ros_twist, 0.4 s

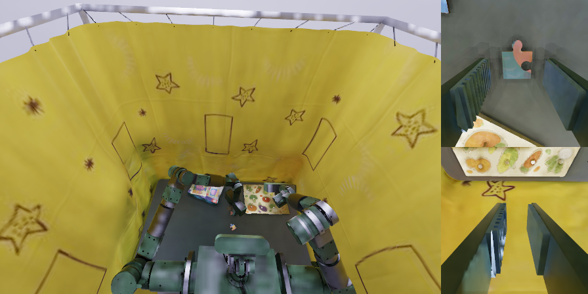R 485 -260 229, 64 0 -77, 0 100 -1, 18. L 405 -33 33, 1 0 -100, 79 61 0, 46. Camera -117 74 1147, 70 0 -71, 2 -100 3

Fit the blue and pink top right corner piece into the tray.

right_twist: {linear: {x: 0.000, y: 0.000, z: 0.000}, angular: {x: 0.00, y: 0.00, z: 0.00}}
right_gripper: {position: 0.017}
left_twist: {linear: {x: 0.004, y: 0.007, z: -0.037}, angular: {x: 0.00, y: 0.00, z: 0.03}}
left_gripper: {position: 0.039}
